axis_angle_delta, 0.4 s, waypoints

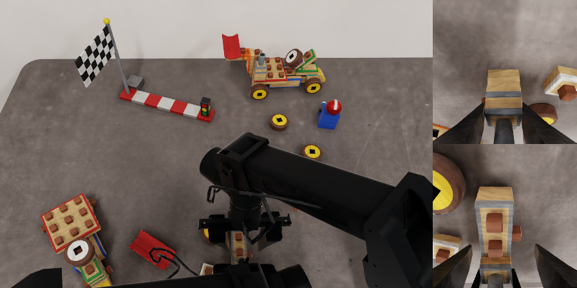R 232 -71 53, -27 -1 -96, -2 -100 2, 57. L 188 -62 48, 50 -2 -87, 5 100 0, 31. Camera 19 -5 714, 58 -3 -81, -4 -100 0

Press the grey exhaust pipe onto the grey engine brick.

right position: -0.2 0.2 -2.0; rotation: 0.72 -0.68 -0.14 0.8; gripper: 5.8
left position: -0.1 0.0 0.0; rotation: 0.55 0.74 0.39 0.6; gripper: 1.9
